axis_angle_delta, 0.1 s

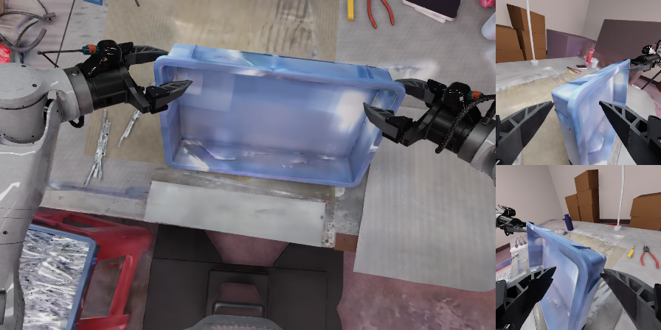R 445 -216 232, 54 73 -41, 72 -66 -23, 79. L 456 169 235, 53 -74 -41, -73 -65 23, 79. Camera 150 16 850, 23 0 -97, 10 -99 2

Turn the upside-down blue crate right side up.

right position: 0.8 0.3 -0.1; rotation: 0.73 0.47 -0.50 1.0; gripper: 7.9
left position: 0.7 -0.7 -0.1; rotation: -0.77 0.63 -0.03 1.1
